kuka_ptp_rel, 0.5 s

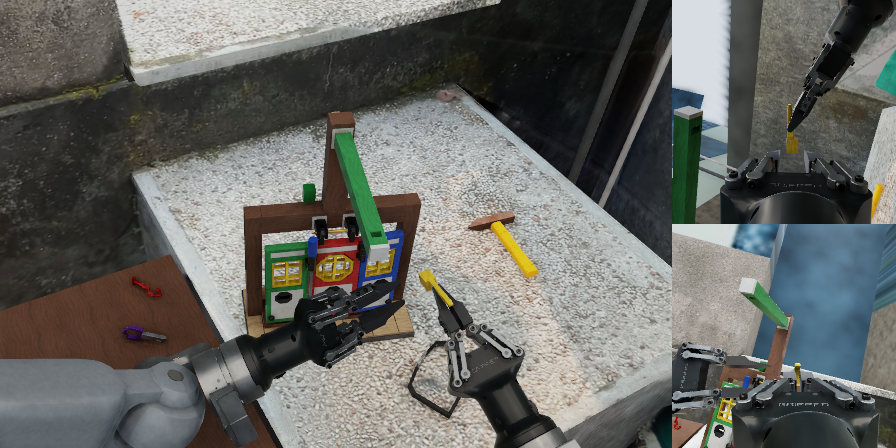R joints -154 -14 85 123 47 32 39, 534 -198 241, 88 40 27, 34 -91 24, 5. L joints 152 58 -83 -95 -9 -15 -45, 544 -148 224, 34 -91 23, -14 -29 -95, 29. Camera 2 3 869, 71 -10 -69, -7 -100 7

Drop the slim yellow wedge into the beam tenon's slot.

R: PTP_REL {A1 0.02, A2 0.03, A3 0.00, A4 -0.02, A5 0.08, A6 -0.01, A7 -0.01}
R: GRIP(0.0)
L: PTP_REL {A1 0.33, A2 5.26, A3 -0.83, A4 4.32, A5 -2.61, A6 -0.27, A7 -0.15}
L: GRIP(29.9)
